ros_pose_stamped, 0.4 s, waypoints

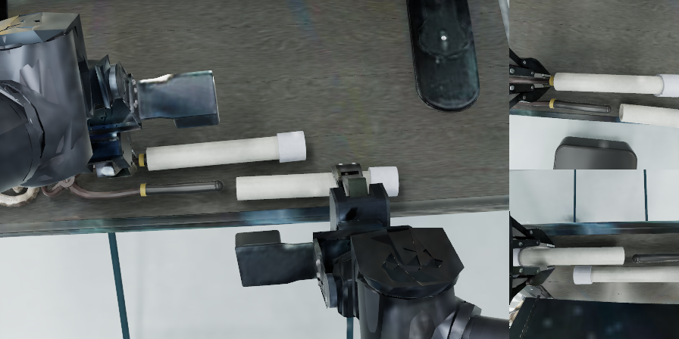R 490 -111 42, 74 1 -68, 68 2 74, 26. L 535 140 43, 8 -9 -99, -100 -4 -8, 9. Camera 142 11 925, 39 -2 -92, -6 -100 0
right_pose: {position: {x: 0.4896, y: -0.1114, z: 0.0423}, orientation: {x: 0.640, y: 0.655, z: 0.287, w: 0.282}}
right_gripper: {position: 0.0263}
left_pose: {position: {x: 0.5348, y: 0.1399, z: 0.0429}, orientation: {x: 0.720, y: -0.691, z: 0.062, w: 0.005}}
left_gripper: {position: 0.0087}

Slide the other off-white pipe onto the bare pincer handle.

right_pose: {position: {x: 0.4917, y: -0.1130, z: 0.0427}, orientation: {x: 0.641, y: 0.652, z: 0.287, w: 0.285}}
right_gripper: {position: 0.0000}
left_pose: {position: {x: 0.5328, y: 0.1386, z: 0.0412}, orientation: {x: 0.719, y: -0.692, z: 0.061, w: 0.008}}
left_gripper: {position: 0.0000}
